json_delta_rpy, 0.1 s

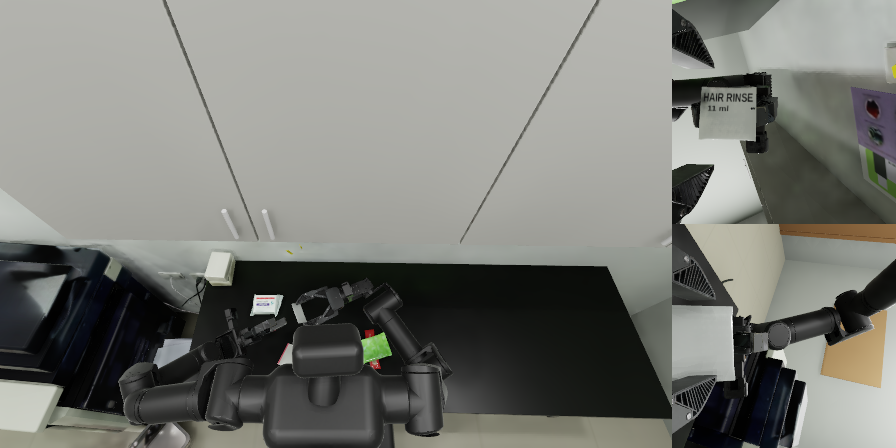R 301 112 235, -39 91 -12, 89 40 20, 70. L 280 178 208, 35 -87 34, -32 23 92, 87. Camera -97 -40 1403, 55 3 -83, 2 -100 -1

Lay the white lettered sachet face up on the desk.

{"right": {"position": {"x": 0.1, "y": 0.2, "z": -0.8}, "grip": 0.55}, "left": {"position": {"x": 1.2, "y": -1.1, "z": 0.8}, "rotation": {"roll": -0.3, "pitch": -0.5, "yaw": -0.1}}}
